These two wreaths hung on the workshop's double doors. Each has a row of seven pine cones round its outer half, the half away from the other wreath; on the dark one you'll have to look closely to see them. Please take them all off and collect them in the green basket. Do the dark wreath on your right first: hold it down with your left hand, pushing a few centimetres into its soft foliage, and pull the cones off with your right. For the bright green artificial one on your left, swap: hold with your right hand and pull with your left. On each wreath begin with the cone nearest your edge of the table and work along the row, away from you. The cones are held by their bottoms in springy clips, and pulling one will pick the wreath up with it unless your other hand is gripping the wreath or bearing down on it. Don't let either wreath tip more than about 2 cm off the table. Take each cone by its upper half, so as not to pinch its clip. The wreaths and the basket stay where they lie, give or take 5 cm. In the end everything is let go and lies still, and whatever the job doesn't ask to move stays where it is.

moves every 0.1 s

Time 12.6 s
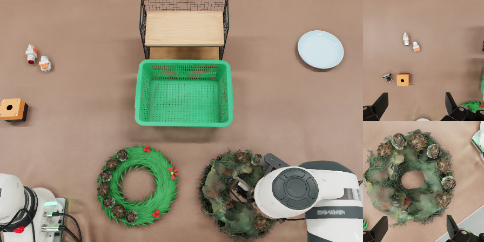C569 R550713264503600501580498439089e659597265 L374637392495600499600505504089e372594278

R532517465499508504500e535512510
R529514471499507504500e532511509
R524510478499507504500e529510508
R519506483499506504500e525510507
R513502488499504504500e522508505
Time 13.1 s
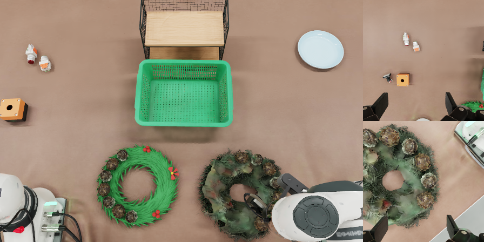C569 R559720255503600501576499434089e664599268 L374637392495600499600505504089e372594278

R508499492499503503500e518507503
R504497494499503503500
R503496495499502503500
R502495495499502503500
R502495495499502503500
R502495495499502503500
R502495495499502503500
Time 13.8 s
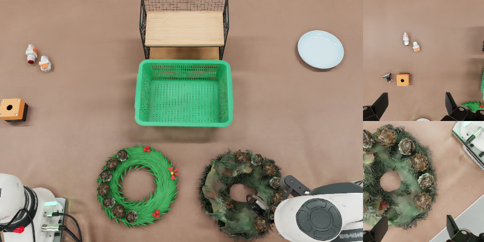C569 R560720255503600501575499434089e665599268 L374637392495600499600505504089e372594278

R502495495499502503500
R502496496499502503500
R503497498
R502499499
R502500500
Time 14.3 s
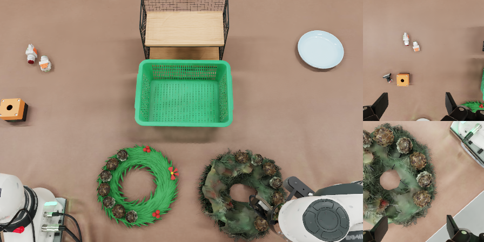C569 R561719254500600501574500433089e668600268 L374637392495600499600505504089e372594278

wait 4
L502501501e500500500
L509504503500499499500e500500501
L519508506501498498500e501500503
L534513510501497497500e502501505
L549519514502495495500e502501507
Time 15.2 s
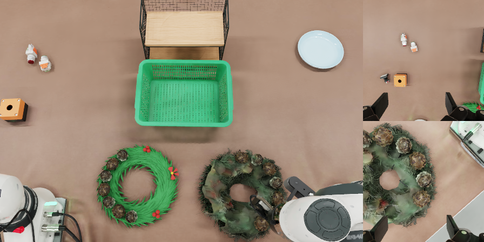C569 R561719254500600500574500432089e668600269 L378639394496600499600504506089e373594279

L562525515502494493500e504501508
L574529515502493491500e505502510
L583533512501491490500e506502510
L592536507501489490500e508503511
L601539501500488489500e510503511
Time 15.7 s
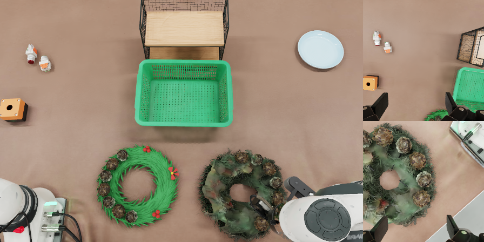C569 R561719254500600500574500432089e668600269 L408650399506600501599494516089e375595283

L609541494498486489500e513503511
L615543485497485488500e516504511
L619545477495483489500e519504510
L621547467494482489500e522505508
L621548457493481490500e526505505
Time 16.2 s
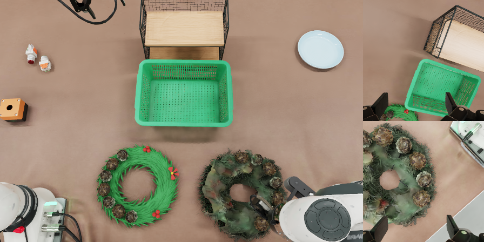C569 R561719254500600500574500432089e668600269 L453668391519598499592482536089e382597287

L619549446492479490500e529505502
L615550437490478491500e532506497
L610551428489476492500e533506494
L601551422489476494500e533506491
L592550418489475495500e533507487
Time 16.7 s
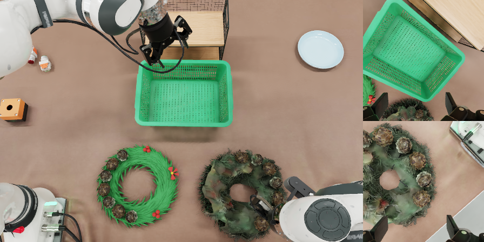C569 R561719254500600500574500432089e668600269 L498688365530595493576481562089e395599287

L581549414489474496500e532507484
L571548412489474497500e530507480
L561546411489474498500e528507476
L552544412490474498500e526507473
L543541415491474499500e524507470
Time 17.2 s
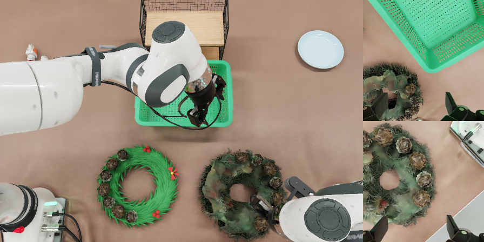C569 R561719254500600500574500432089e668600269 L525707329534593491552489585089e407602279

L534539419492475499500e521507469
L526535424493476499500e518506468
L520532430494477499500e514506467
L514528437495479498500e511506468
L509524445496480498500e508505469
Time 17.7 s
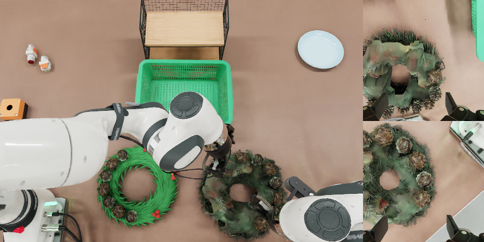C569 R561719254500600500574500432089e668600269 L536721298537593493525497597089e414605267

L505521452497482498500e506505471
L502517459497484498500e504504474
L501513467498486498500e502503477
L500510475498488498500e501503481
L499507482499490498500e500502485
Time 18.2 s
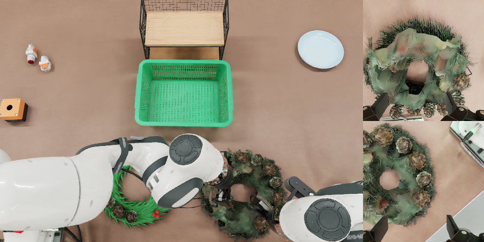C569 R561719254500600500574500432089e668600269 L537728282539592497508500600089e416607258

L499504490499493498500e499501490
L499501496500495498500e499500494
L499499501500497499500
L499498502
L499498502
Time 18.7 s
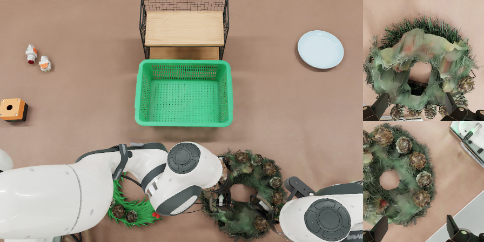C569 R561719254500600500574500432089e668600269 L537729280540592498505500600089e417607256

L499498501
hold
hold
hold
hold
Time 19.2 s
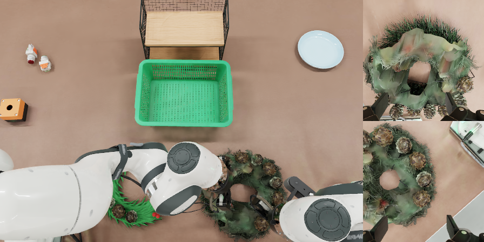C569 R561719254500600500574500432089e668600269 L537729280540592499504500600089e416607256

hold
hold
hold
hold
hold
R500508500 L500513499
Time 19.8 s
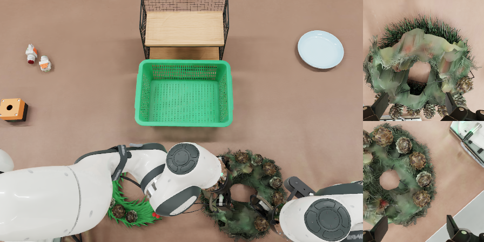C569 R561719254500600500574500432089e668600269 L537729280540591499503500600089e417608255

R501515500501501499500 L500527499
R502522499501502499495 L500541500
R501526499502502498495 L502552501
R500525498502502497495 L503548503
R499527498502502496500 L506540503
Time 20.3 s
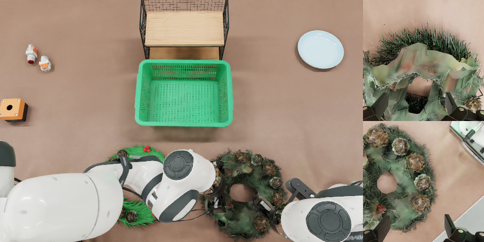C569 R563725254499600502572502431084e667600268 L534742280540592499501500600089e422612255

R497530498502502496500 L509531502
R497533498502502496500 L511525501
R497536499502502495500 L511523501
R497529501502502495500 L510517501
R496527502501501496500 L510517501
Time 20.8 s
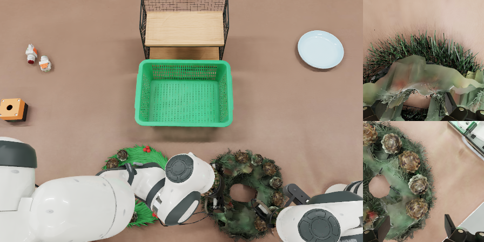C569 R563733253501600503570501429084e658597267 L534750280540592500501500600089e428616256

R495524503501500497500 L509516500
R494523504 L509516499
R496519504502500497500 L509513499
R496519504502500497500 L509512500
R496518504 L509512500
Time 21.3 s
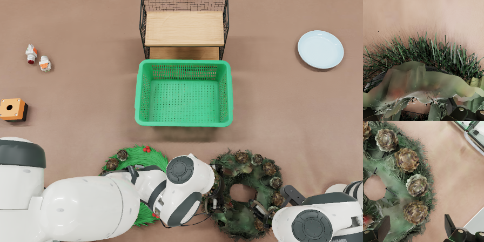C569 R563738253502600503569500428084e651595265 L535754280540592500501500600089e430618256

R496518504e469496489 L508512500
R496518504e469497489 L507513499
R496519504 L507514499
R497517502 L507513499
R497514501 L506512499
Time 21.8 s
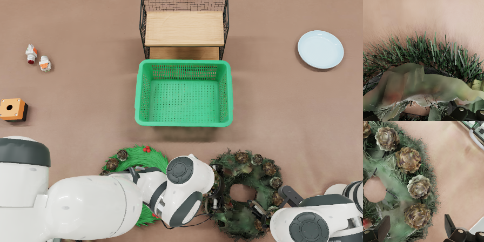C569 R563741254502600505570502428084e647595263 L535755280541591500501500600089e431619257

R498512500 L506511499
R497510500 L506511499
R497509500 L506511499
R497509500 L506511499
R497509500 L506511499
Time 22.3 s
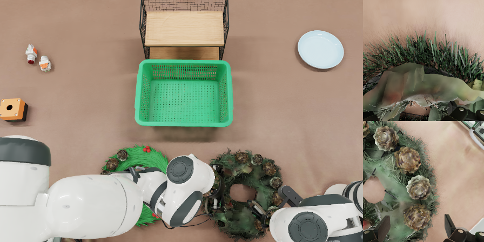C569 R563741254502600505570502428084e645594263 L536755280541591499502500600089e431620258

R497509500 L505511499
R498508500 L503510500
R498506499 L501509500
R497504499 L499509500
R497501499 L498509500
